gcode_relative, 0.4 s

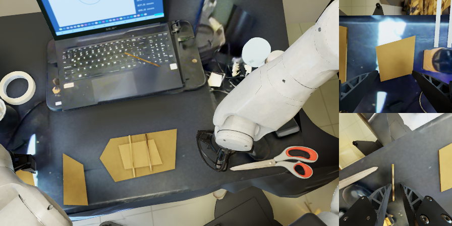R 268 -148 34, 0 1 -100, 74 67 1, 23. L 512 365 16, -11 3 -99, 37 93 -2, 81. Camera 157 90 965, 28 -17 -94, -53 -85 0

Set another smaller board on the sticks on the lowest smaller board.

T1 G91 G1 X0.0 Y0.0 Z0.0 A0.0 B0.0 C0.0 S23.6
T2 G91 G1 X-2.0 Y3.1 Z1.9 A-1.0 B0.2 C-1.8 S82.4
